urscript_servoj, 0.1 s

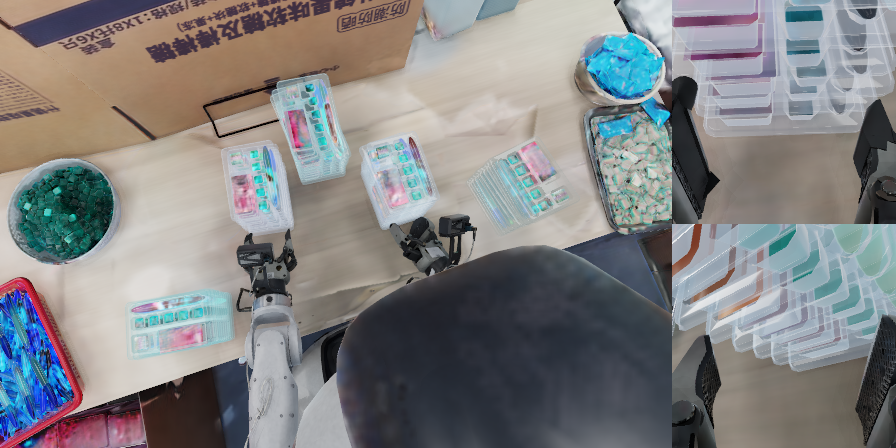R joints -125 -98 89 -110 -62 -15 5, 317 -140 69, 92 23 -32, -1 -79 -61, 70. L joints 108 -87 -77 -96 92 2 2, 388 146 51, 93 -18 -32, -19 -98 -1, 71. Camera 193 54 1024, 18 -6 -98, -31 -95 0
servoj([-2.1805, -1.7049, 1.5465, -1.9260, -1.0879, -0.2538, 0.0834]) # right
rq_move(106) # right
servoj([1.8821, -1.5262, -1.3380, -1.6834, 1.6089, 0.0416, 0.0391]) # left
rq_move(104) # left

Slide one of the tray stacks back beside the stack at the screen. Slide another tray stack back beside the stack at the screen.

servoj([-2.1358, -1.7023, 1.5379, -1.9127, -1.1534, -0.2144, 0.0885]) # right
servoj([1.8535, -1.5243, -1.3442, -1.6687, 1.5958, 0.0234, 0.0264]) # left
rq_move(105) # left
